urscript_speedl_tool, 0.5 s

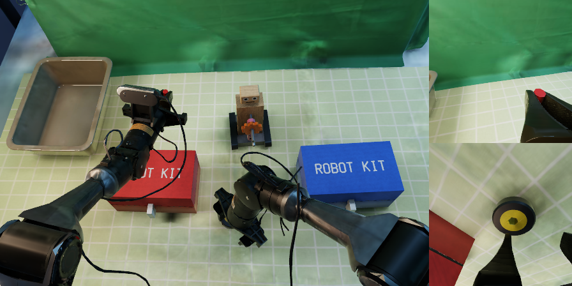R -25 814 239, -23 97 -5, 62 11 -77, 65. L -172 675 513, 23 30 93, 97 0 -24, 11. Camera 851, -7 87 49, 100 8 0

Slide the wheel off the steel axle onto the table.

speedl(in_tool([-0.023, -0.013, -0.007, 0.47, 0.00, -0.52]), a=5) # right
rq_move(77) # right
speedl(in_tool([0.000, 0.000, 0.000, 0.00, 0.00, 0.00]), a=5) # left
rq_move(255) # left
